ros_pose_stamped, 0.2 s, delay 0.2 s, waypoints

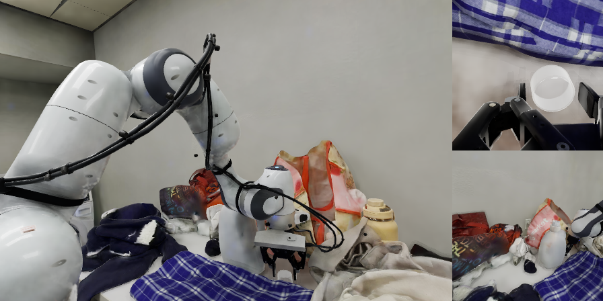R 589 -117 21, 10 3 -99, -23 97 1, 60. Camera -80 -424 445, 80 60 -3, 60 -80 -6
pose: {position: {x: 0.5891, y: -0.1172, z: 0.0212}, orientation: {x: -0.117, y: 0.992, z: 0.009, w: 0.053}}
gripper: {position: 0.0600}

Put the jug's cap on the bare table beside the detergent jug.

pose: {position: {x: 0.5878, y: -0.1168, z: 0.0323}, orientation: {x: -0.117, y: 0.992, z: 0.008, w: 0.054}}
gripper: {position: 0.0597}
